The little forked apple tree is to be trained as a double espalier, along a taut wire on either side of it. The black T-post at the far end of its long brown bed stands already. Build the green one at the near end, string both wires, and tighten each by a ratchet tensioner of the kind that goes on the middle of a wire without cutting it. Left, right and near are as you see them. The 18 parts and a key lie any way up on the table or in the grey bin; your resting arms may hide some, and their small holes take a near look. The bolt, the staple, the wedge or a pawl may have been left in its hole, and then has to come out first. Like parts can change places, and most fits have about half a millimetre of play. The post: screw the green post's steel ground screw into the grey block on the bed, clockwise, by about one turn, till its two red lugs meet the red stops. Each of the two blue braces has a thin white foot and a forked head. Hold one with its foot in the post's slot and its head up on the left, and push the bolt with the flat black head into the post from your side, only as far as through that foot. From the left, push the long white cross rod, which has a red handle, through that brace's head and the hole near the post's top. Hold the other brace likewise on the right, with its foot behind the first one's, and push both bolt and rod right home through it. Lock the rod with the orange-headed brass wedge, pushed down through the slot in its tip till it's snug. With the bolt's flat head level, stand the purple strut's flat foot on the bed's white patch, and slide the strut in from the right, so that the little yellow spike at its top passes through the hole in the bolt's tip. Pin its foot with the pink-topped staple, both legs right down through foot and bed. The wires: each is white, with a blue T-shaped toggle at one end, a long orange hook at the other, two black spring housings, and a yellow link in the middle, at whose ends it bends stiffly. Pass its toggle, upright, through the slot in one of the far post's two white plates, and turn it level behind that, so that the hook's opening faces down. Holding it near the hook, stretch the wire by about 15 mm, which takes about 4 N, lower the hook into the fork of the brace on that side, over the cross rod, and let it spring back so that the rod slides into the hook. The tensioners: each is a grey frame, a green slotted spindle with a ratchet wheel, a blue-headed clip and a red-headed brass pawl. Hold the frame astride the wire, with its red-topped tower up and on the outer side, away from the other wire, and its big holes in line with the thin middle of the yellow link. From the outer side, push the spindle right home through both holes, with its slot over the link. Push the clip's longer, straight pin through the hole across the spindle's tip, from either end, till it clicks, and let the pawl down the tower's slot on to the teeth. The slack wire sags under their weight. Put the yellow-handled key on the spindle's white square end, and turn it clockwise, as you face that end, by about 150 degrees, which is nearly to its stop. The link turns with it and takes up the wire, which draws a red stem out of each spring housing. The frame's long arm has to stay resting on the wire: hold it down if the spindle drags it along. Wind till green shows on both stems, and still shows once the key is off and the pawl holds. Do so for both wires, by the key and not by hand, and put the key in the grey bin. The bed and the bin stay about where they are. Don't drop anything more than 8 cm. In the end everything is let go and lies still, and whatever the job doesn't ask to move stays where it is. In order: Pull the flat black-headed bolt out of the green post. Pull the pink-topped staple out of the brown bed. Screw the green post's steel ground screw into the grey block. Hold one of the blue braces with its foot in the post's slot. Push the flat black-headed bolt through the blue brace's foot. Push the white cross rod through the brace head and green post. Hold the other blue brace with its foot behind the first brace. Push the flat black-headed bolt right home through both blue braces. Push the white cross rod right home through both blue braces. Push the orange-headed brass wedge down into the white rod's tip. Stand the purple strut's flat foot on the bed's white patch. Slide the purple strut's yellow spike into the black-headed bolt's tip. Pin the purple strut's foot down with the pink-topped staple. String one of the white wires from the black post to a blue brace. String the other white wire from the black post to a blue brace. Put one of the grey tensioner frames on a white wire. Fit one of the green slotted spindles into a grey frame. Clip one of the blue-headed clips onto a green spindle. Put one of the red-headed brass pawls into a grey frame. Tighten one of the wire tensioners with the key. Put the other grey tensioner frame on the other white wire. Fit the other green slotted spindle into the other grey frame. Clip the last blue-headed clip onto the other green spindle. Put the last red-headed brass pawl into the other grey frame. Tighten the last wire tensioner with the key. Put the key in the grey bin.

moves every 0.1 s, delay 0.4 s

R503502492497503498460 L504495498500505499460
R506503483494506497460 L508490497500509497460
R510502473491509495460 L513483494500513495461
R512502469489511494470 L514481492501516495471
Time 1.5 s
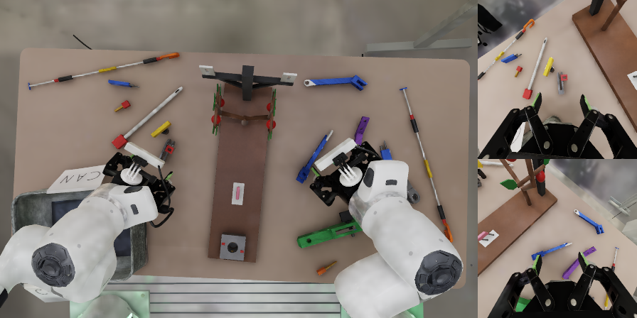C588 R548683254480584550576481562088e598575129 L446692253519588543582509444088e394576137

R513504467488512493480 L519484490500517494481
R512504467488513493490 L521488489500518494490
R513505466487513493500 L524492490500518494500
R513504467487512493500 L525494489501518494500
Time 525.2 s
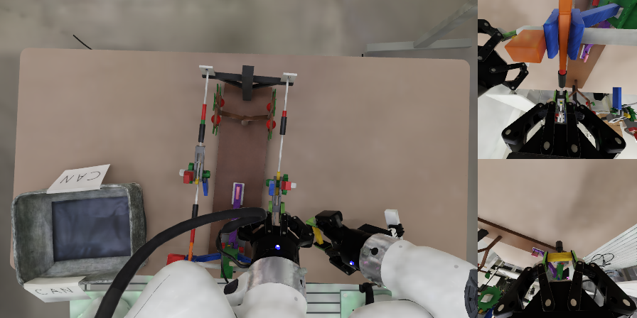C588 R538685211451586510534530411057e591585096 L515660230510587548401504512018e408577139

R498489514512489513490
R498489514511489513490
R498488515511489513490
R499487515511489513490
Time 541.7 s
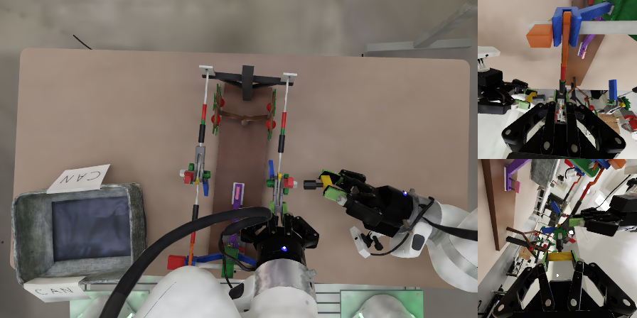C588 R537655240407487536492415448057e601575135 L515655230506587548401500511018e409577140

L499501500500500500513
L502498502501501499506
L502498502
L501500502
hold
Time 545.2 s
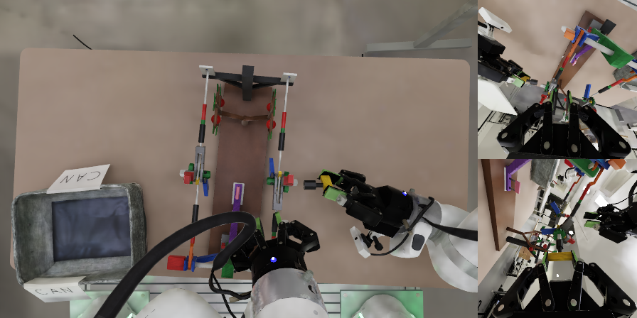C588 R537655240407487536492415448057e601575135 L508642226494594533407507464031e409577141

L493496501496482499500
L494497501496482499500
L494497502496481499500
L494496502496481499500
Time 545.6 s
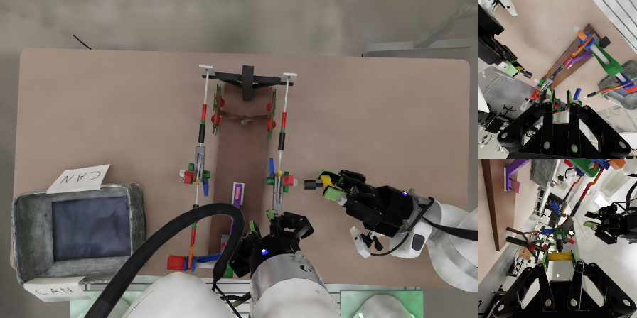C588 R537655240407487536492415448057e601575135 L505640226489596524421506440031e411578146

L494496502496482500500
L494496501497482500500
L494497502497481500500
L494496502497481499500
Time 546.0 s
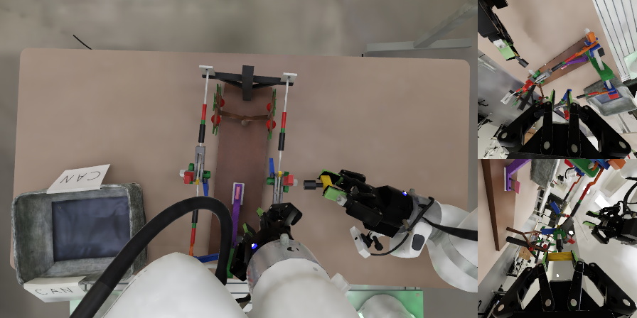C588 R537655240407487536492415448057e601575135 L503639226485597516438503422031e413579149

L494496502497481499500
L494496502498481500500
L494497501498481501500
L494497501497482501500
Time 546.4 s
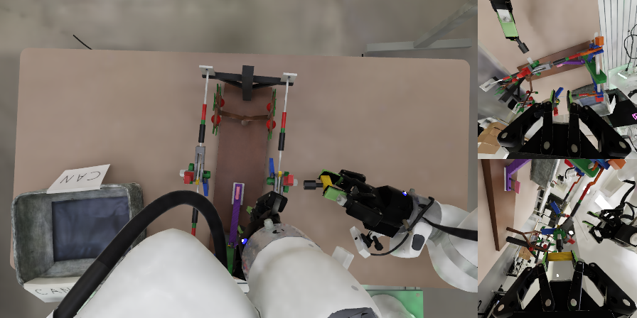C588 R537655240407487536492415448057e601575135 L499637227482598506465499406031e414580154

L494497502497482500500
L494496502498481500500
L494496502498481501500
L493496501498481501500
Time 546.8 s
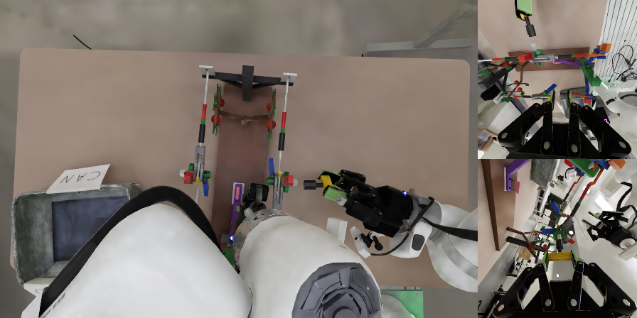C588 R537655240407487536492415448057e601575135 L496636227480598498488496401031e415581157

L494497502498481501500
L493497502498481501500
L493497502498481501500
L494497502498481501500
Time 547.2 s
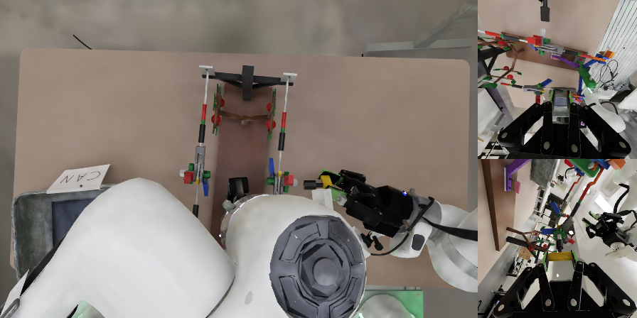C588 R537655240407487536492415448057e601575135 L493634228481598490517493402031e416582160

L493497502499481501500
L494496502499481502500
L493496502498481501500
L493496501498481501500
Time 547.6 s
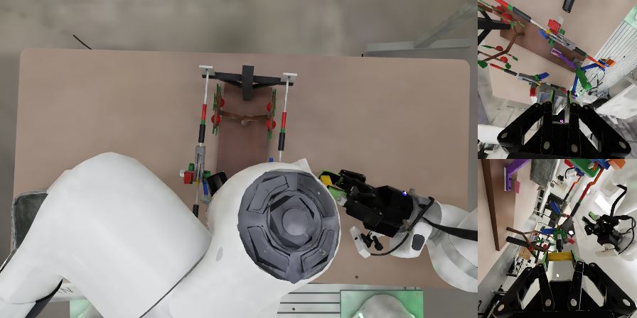C588 R537655240407487536492415448057e601575135 L490633228483597483544491410031e415582162

L493497502498481501500
L493497501499481502500
L493496501499481501500
L492496501498481501500
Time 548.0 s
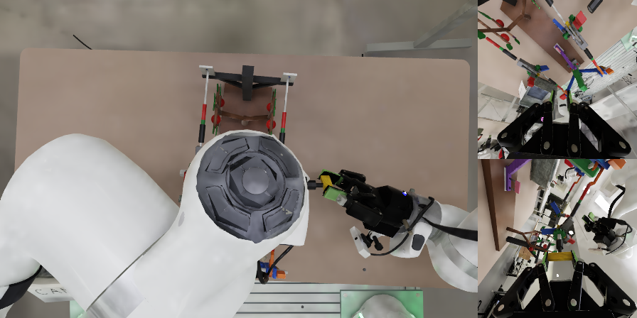C588 R537655240407487536492415448057e601575135 L487631229487596476567491427031e414582163

L491497501498481501500
L492497502498482501500
L493497501498481501500
L493497501498481501500
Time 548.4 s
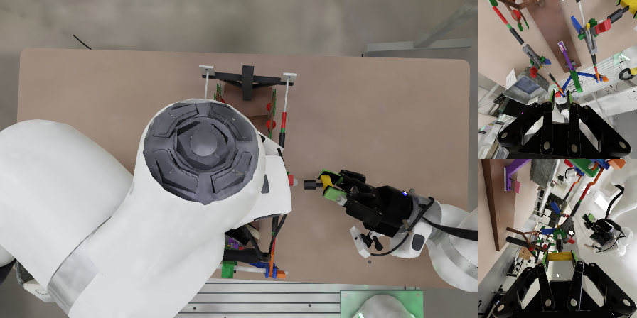C588 R537655240407487536492415448057e601575135 L484629229492596471585491448031e413582163

L492497501498481501500
L492497501498481501500
L493497502498481500500
R504500499 L493498502497481500500
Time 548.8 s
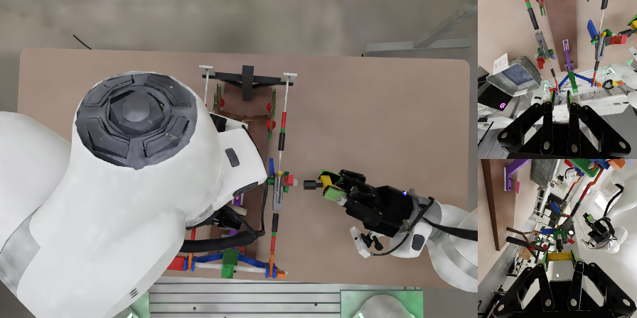C588 R537655240407487536492415448057e601575135 L481628230499594467596492474031e410581161

R508499498 L492498502497481500500
R510488492501497497490 L492498501497481500500
R509477485503494495490 L492497501497481500500
R504468481504492492490 L493498501497484500500
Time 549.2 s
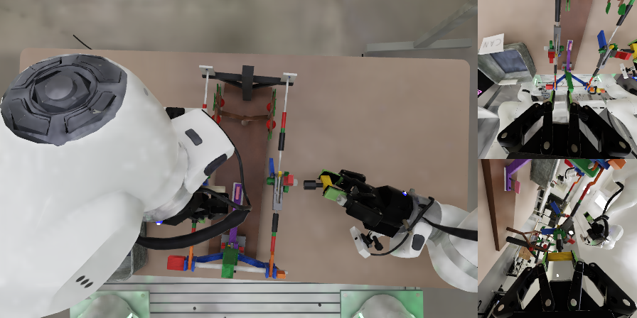C588 R537655240407487535492415448057e601575133 L478626231508593465600492502031e408580159

R501469481503492492490 L494499502498486500500
R499473482503492492490 L496499502498487500500
R491475485504493493490 L495499501497487499500
R482477486504494493490 L494499501497487499500
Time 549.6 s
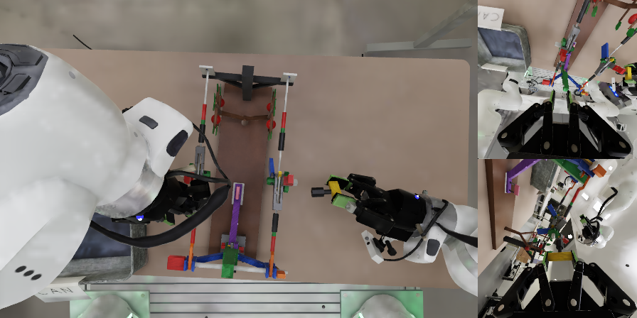C588 R540647235404492528490417444057e602576125 L474624231517591463596494528031e405578156

R476479487504493492490e505506480 L494500502497488499500
R472483491505494492490e506503490 L495499501497488499500
R470487495506494493490 L495498501497487499500
R466492496506494494490 L494499501497487499500
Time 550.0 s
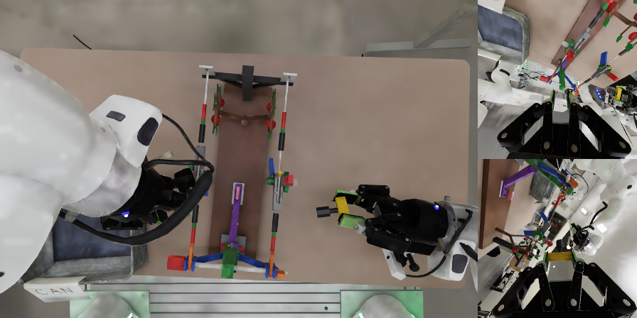C588 R536636228401501517489422439057e602578112 L472623232524590463589495546031e403578153

R465493499506494494490 L494499500496488499500
R466494502506495494490 L495499501496488499500
R465496501506495494490 L494499503496487498500
R479498501504497497490 L496500501498492499500
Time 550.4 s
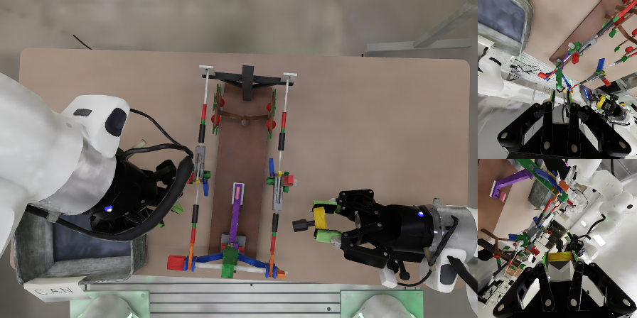C588 R523631225401512507487428432057e602579110 L469622232532588464579496561031e401577150

R479497501504497497490 L496500500498493499500
R474497501506496496490 L496500501496490499500
R462495500508495494490 L494499502495488498500
R476497502505498497490 L495500501497493499500
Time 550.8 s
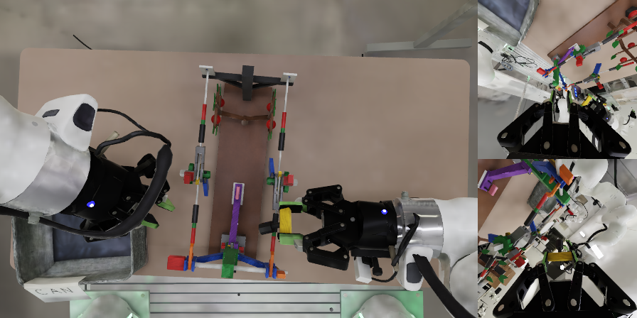C588 R510628225402519501487435425057e601578114 L467621232539585465569498573031e400576147

R481497501504498498490 L497500501498493499500
R476496501506496498490 L497500501496490499500
R462494499508495496490 L493499500495488497500
R476498502505498497490 L495500500497493499500
